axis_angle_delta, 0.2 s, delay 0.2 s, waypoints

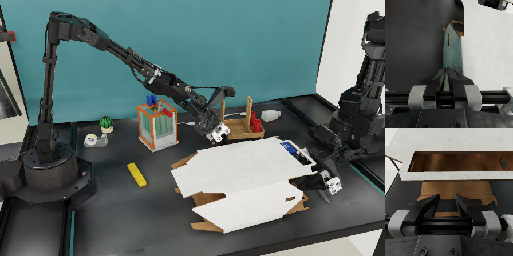R -169 -176 34, -5 90 -44, 100 6 1, 32. L -41 -22 95, -25 -58 -77, -94 -5 34, 0. Camera -811 277 627, 84 -21 -49, -24 -97 0

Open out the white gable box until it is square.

right position: 5.1 -0.6 1.7; rotation: -0.35 -0.17 0.92 0.6; gripper: 3.1
left position: -0.1 0.2 -0.4; rotation: 0.94 0.23 0.26 0.5
